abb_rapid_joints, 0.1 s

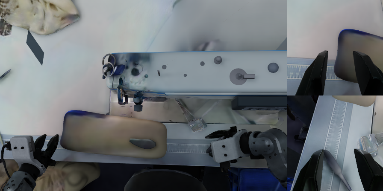R joints -9 -53 18 -26 -1 4 69, 149 -91 42, -8 68 -73, 97 22 10, 39. L joints 60 61 35 -14 -77 8 -23, 145 342 65, 75 -11 -65, 4 -98 21, 33. Camera 152 3 861, 15 11 -98, 5 -99 -10
T_ROB_R: MoveAbsJ [-8.6,-53.0,18.3,-25.9,-0.6,4.3,69.0], vmax, fine, tool0;
T_ROB_R: g_MoveTo 39.4;
T_ROB_L: MoveAbsJ [60.4,61.1,34.8,-14.0,-76.6,7.8,-23.1], vmax, fine, tool0;
T_ROB_L: g_MoveTo 33.1;

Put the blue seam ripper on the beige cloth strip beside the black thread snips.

T_ROB_R: MoveAbsJ [-7.7,-54.6,16.2,-21.4,0.6,-4.1,70.2], vmax, fine, tool0;
T_ROB_R: g_MoveTo 40.5;
T_ROB_L: g_MoveTo 33.3;
